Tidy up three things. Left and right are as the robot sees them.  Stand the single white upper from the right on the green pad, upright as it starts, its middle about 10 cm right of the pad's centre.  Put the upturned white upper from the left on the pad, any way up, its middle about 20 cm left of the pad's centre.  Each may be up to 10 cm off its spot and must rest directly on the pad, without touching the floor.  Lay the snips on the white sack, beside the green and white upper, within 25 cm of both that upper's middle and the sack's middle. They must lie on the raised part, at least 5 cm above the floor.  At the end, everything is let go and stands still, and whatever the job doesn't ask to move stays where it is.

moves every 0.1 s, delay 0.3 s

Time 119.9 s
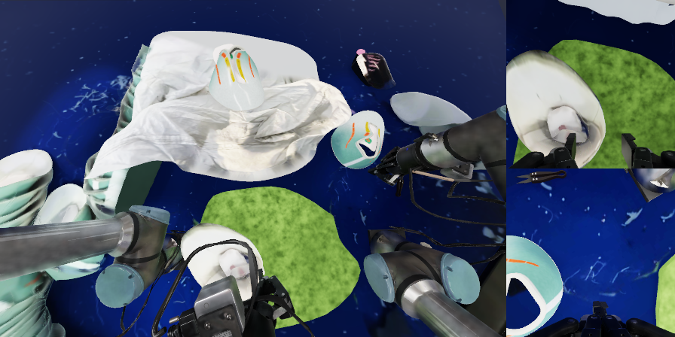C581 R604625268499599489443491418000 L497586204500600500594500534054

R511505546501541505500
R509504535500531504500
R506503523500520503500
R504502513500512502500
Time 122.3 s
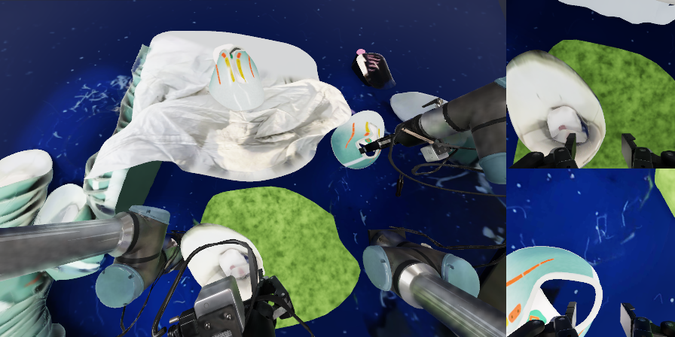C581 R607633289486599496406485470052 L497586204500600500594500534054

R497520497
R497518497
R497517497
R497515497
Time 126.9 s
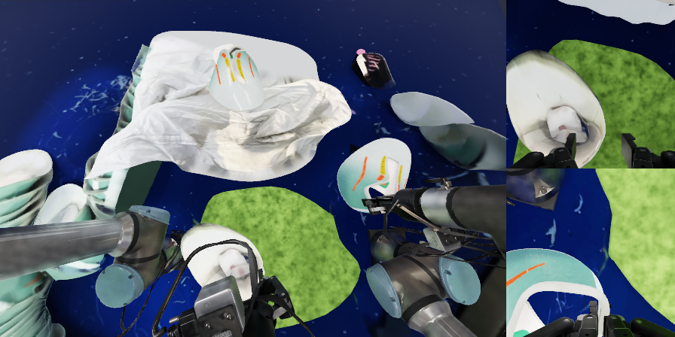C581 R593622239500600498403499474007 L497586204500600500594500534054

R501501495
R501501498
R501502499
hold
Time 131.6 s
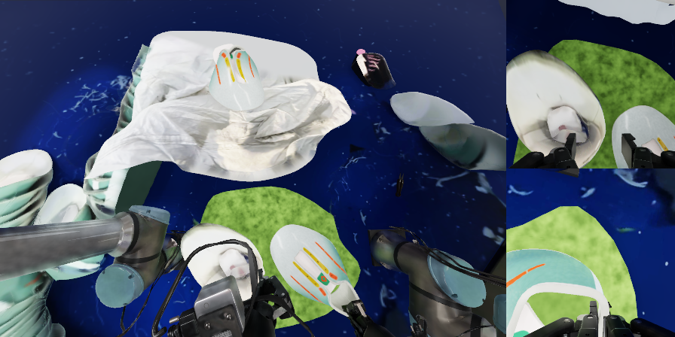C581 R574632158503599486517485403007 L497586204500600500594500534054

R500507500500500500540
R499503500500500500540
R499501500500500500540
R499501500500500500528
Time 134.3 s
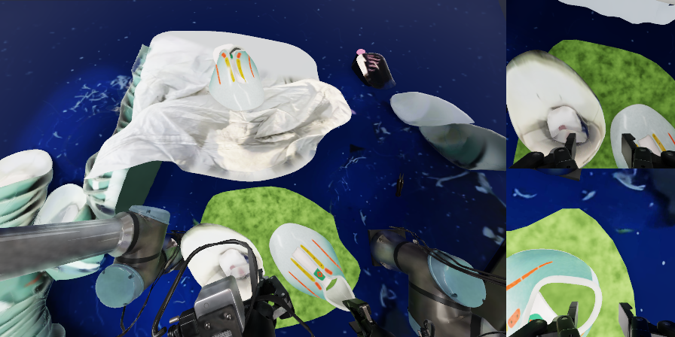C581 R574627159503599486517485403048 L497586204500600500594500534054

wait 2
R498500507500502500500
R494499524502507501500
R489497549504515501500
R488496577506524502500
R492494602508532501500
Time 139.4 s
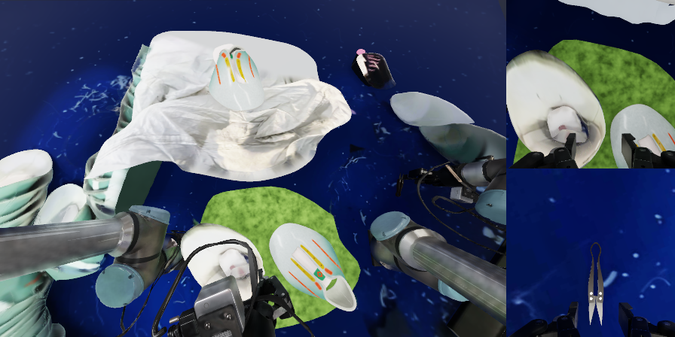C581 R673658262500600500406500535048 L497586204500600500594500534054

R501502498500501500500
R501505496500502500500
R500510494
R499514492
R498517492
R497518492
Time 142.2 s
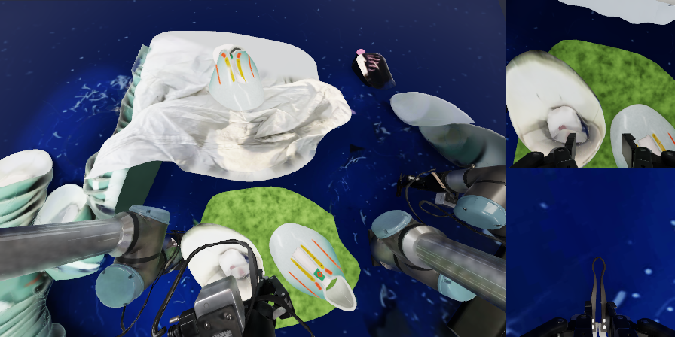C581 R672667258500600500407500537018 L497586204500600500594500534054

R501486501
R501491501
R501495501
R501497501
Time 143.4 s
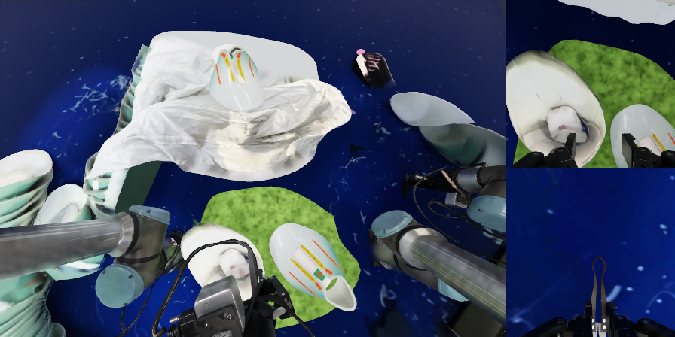C581 R672661258500600500407500537018 L497586204500600500594500534054

R498495508500501501490
R496488517500502501490
R493480529500504501490
R488471541500506500490
R481462553500508500490
R472453563500509500490
R461445571500510500490
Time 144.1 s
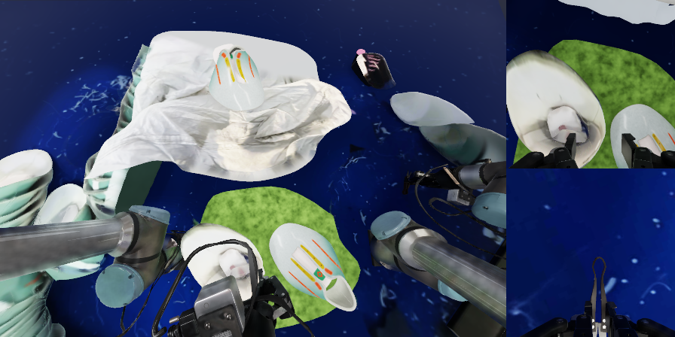C581 R671658261500600500408500539018 L497586204500600500594500534054

R448438577500511500490
R434433579500512500490
R420429578500513500490
R434445559500510500490
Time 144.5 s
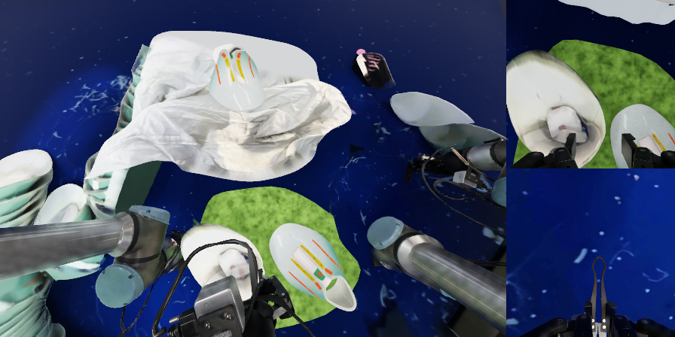C581 R666648276500600500411500545018 L497586204500600500594500534054

R424443554500511500490
R414440549500511500490
R400434546500512500490
R418448534500509500490
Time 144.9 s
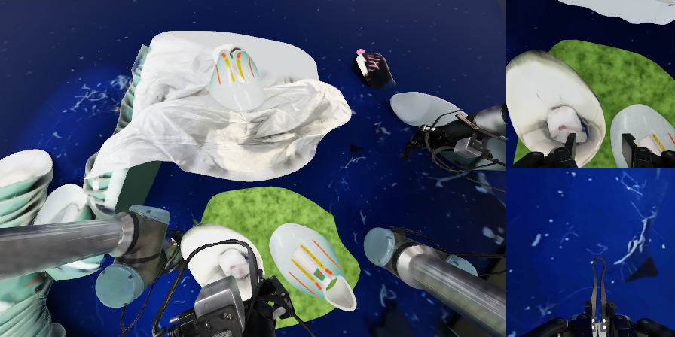C581 R650632294500600500416500554018 L497586204500600500594500534054

R410446528500509500490
R405446520499509500490
R398444515499510500490
R395443508499510500490
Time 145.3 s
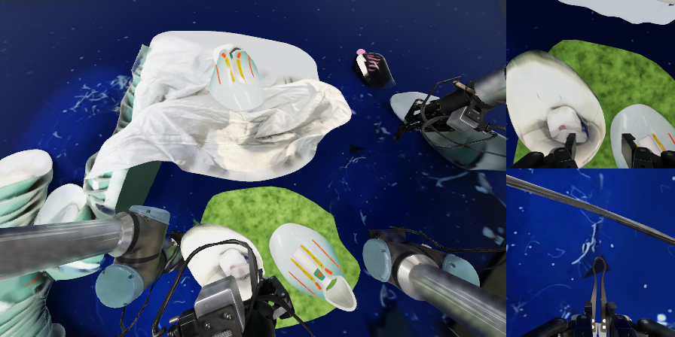C581 R629618305500600500421500561018 L497586204500600500594500534054

R400447502500510500490
R411454496500508500490
R426463493500507500490
R446473493500505500490
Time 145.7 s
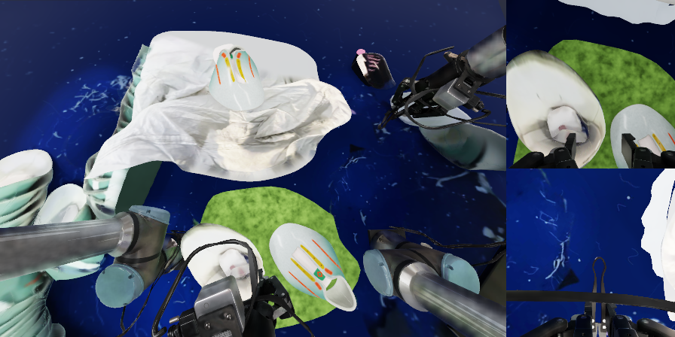C581 R606605310500600500426500567018 L497586204500600500594500534054

R465483495500503500490
R480490497
R490495498
R495498499
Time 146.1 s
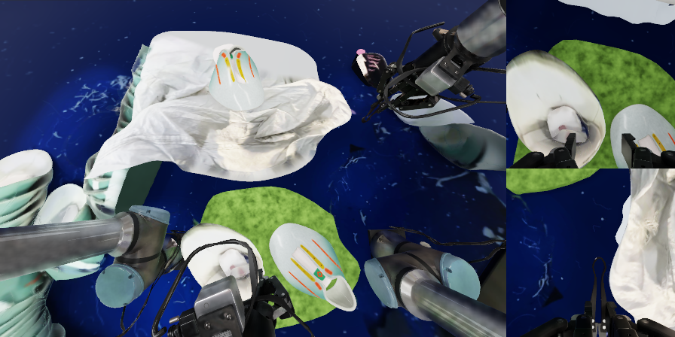C581 R588595309500600500430500572018 L497586204500600500594500534054

R497500499
hold
hold
hold
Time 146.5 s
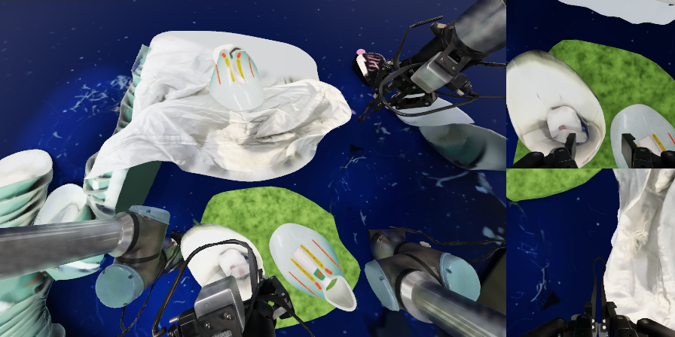C581 R584593308500600500431500572018 L497586204500600500594500534054

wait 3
R494501505
R477503519500502500490
R450508536500505500490
R419517552500507500490
R391529562500509500490
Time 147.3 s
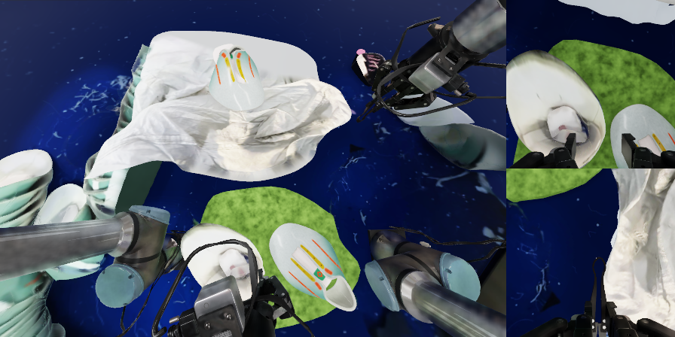C581 R583593308500600500431500572018 L497586204500600500594500534054

R407526550500508500490
R394536547500508500490
R389543540500509500490
R388547533500508500490
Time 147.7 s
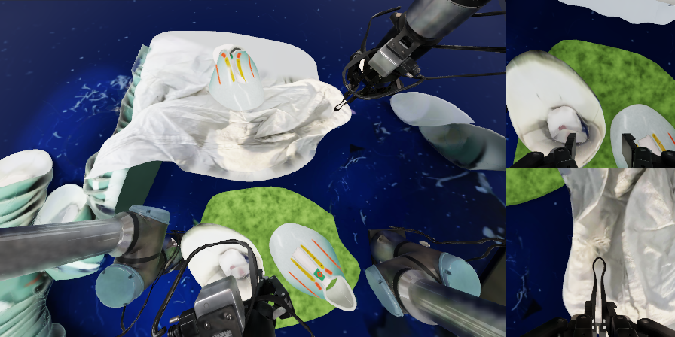C581 R567597319500600500435500576018 L497586204500600500594500534054

R405543524500507500490
R433532514500505500490
R459520507500503500490
R478511504
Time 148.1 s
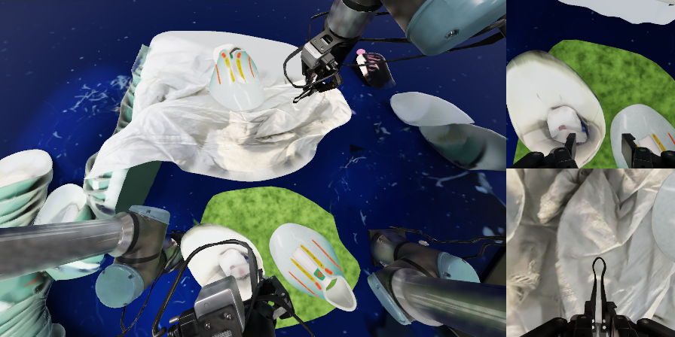C581 R542606329500600500440500580018 L497586204500600500594500534054

R489505502
R495502501
R498500501
R499500500
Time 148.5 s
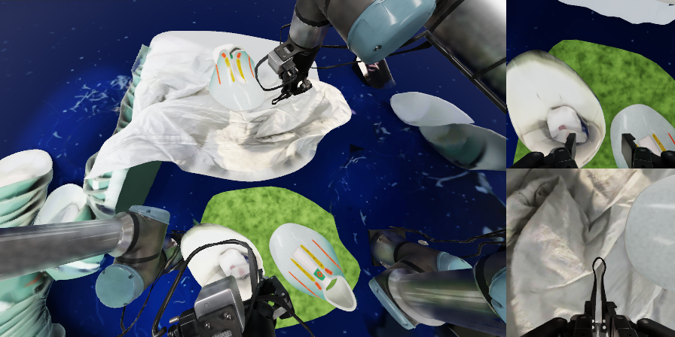C581 R529612332500600499443501582018 L497586204500600500594500534054

hold
hold
hold
R501506500
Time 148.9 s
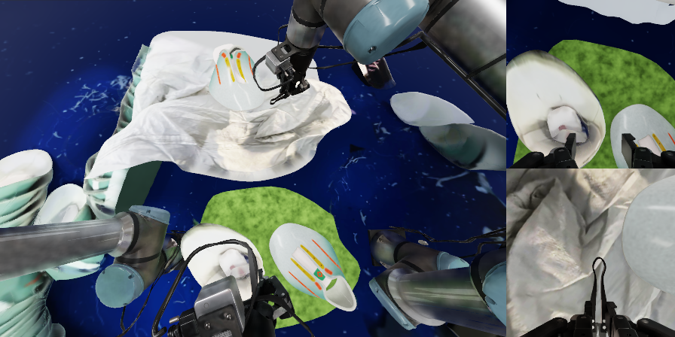C581 R528613332500600500443500582018 L497586204500600500594500534054

R501512500
R501517500
R501520500
R501521500
R501521500
R501519500
R501515500
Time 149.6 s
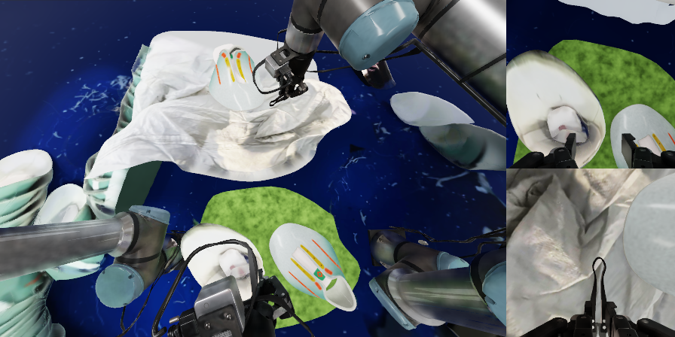C581 R528616332500600500443500582018 L497586204500600500594500534054

R501510500500500500520
R501507500500500500520
R501504500500500500520
R501503500500500500520
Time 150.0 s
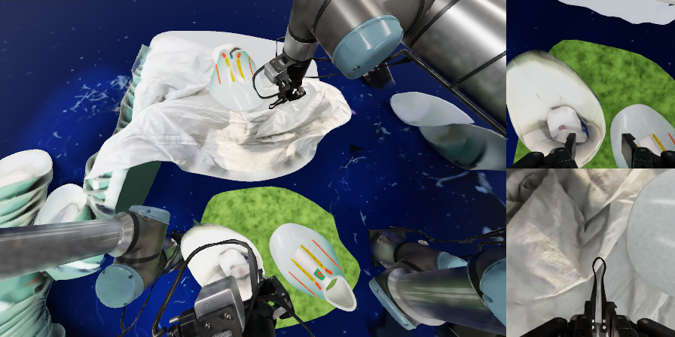C581 R528620332500600500443500582018 L497586204500600500594500534054

R501502500500500500512
hold
hold
hold
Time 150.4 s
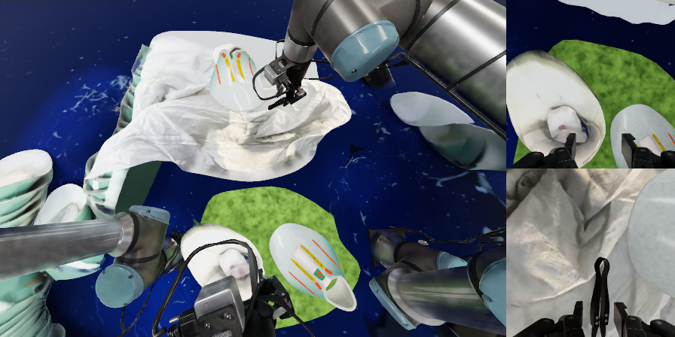C581 R528621332500600500443500582038 L497586204500600500594500534054

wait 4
R500493500
R500487500
R500481500
R499477500
R499475500
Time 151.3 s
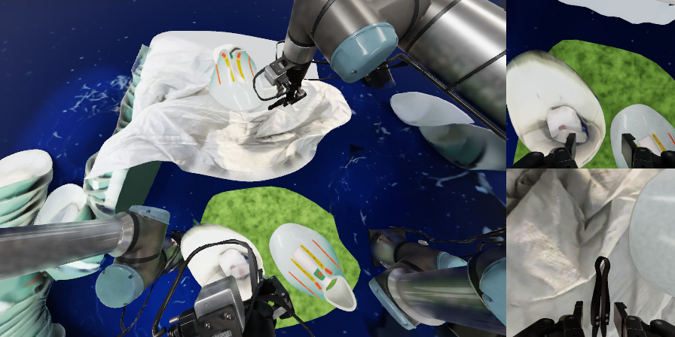C581 R528621332500600500443500582037 L497586204500600500594500534054

R500478500
R500484500
R500490500
R500494500
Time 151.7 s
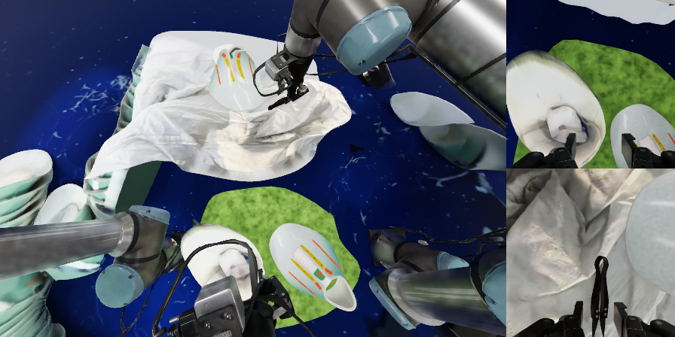C581 R528617332500600500443500582037 L497586204500600500594500534054

R499496500
R499498500
hold
hold
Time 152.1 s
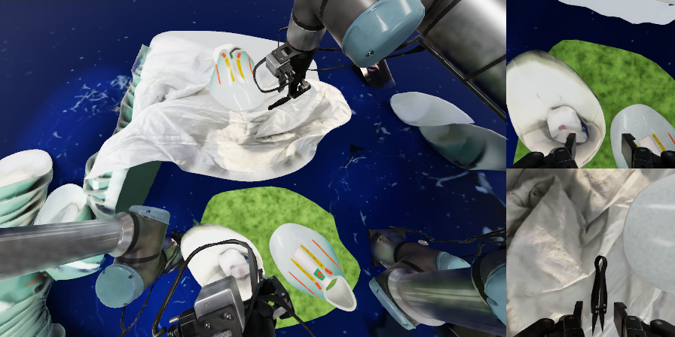C581 R528614332500600500443500582037 L497586204500600500594500534054

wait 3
R502480497
R508435489
R517391477
R516399479
R518402476
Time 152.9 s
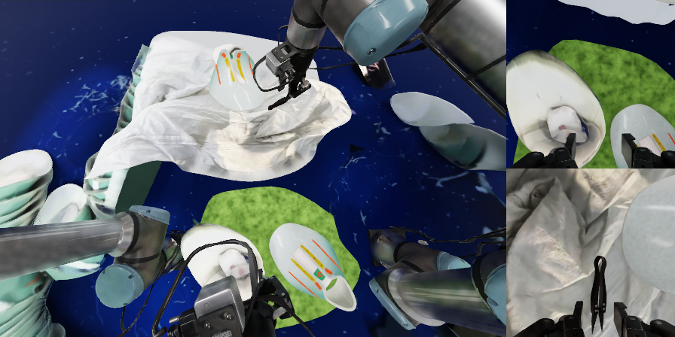C581 R528611332500600500443500582037 L497586204500600500594500534054

R514433482
R510457488
R506476493
R504488497
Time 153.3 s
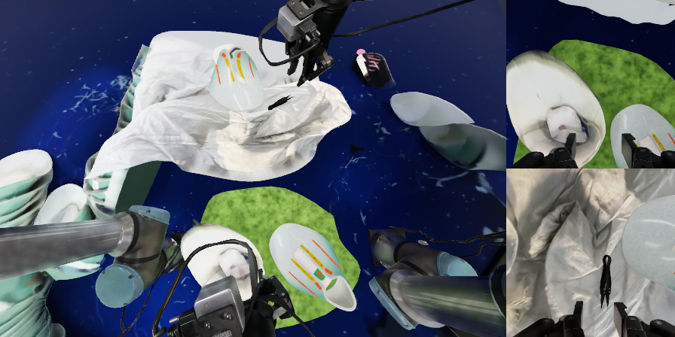C581 R531589327500600500443500582037 L497586204500600500594500534054

R502494499
R502497500
hold
hold
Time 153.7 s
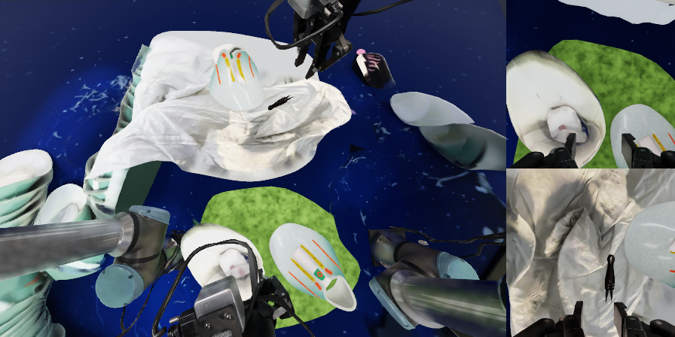C581 R533581325500600500443500582037 L497586204500600500594500534054

hold
hold
hold
hold
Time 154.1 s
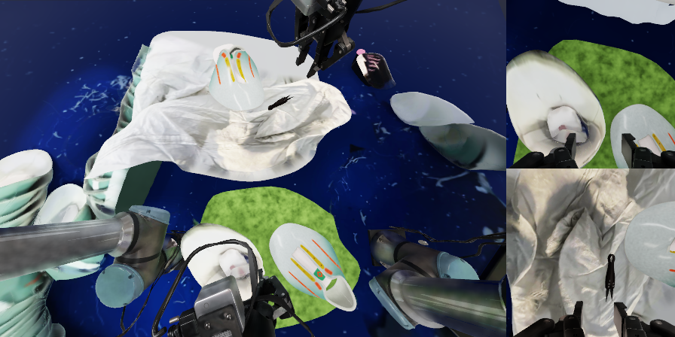C581 R533580325500600500443500582037 L497586204500600500594500534054

hold
hold
hold
hold
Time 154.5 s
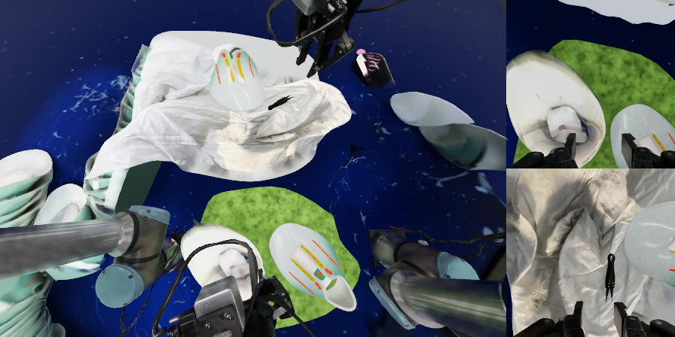C581 R533580325500600500443500582037 L497586204500600500594500534054

hold
hold
hold
hold
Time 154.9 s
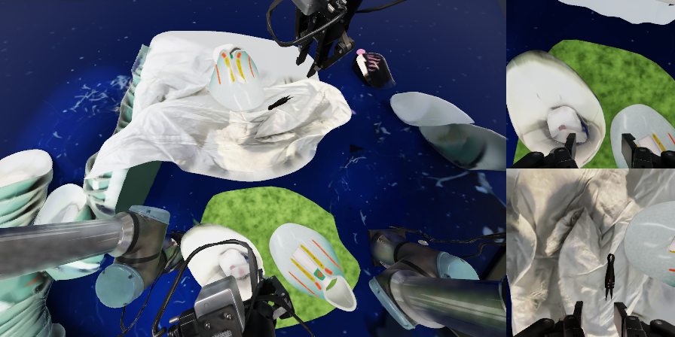C581 R533580325500600500443500582037 L497586204500600500594500534054

hold
hold
hold
hold
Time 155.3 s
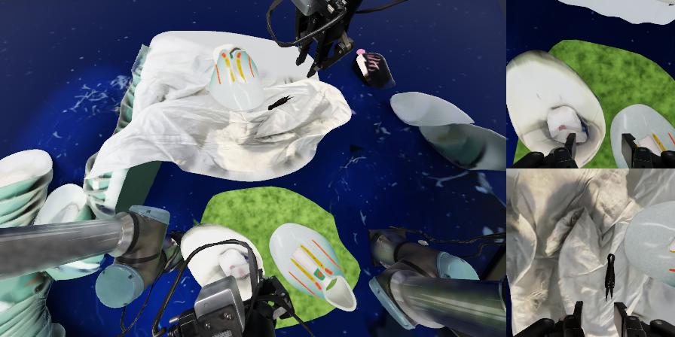C581 R533580325500600500443500582037 L497586204500600500594500534054

done
